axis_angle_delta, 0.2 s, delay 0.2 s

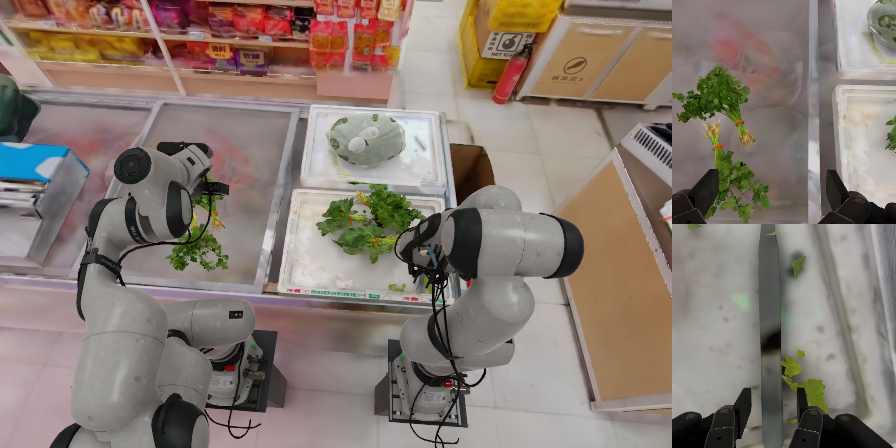R 276 -309 45, -20 7 -98, -33 -94 0, 42. L 349 357 417, 47 -1 -88, 1 -100 1, 89. Camera -200 -21 1226, 50 2 -86, 7 -100 2

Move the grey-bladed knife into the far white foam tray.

right position: 0.1 0.1 -0.9; rotation: -0.51 -0.85 0.14 0.2; gripper: 4.2
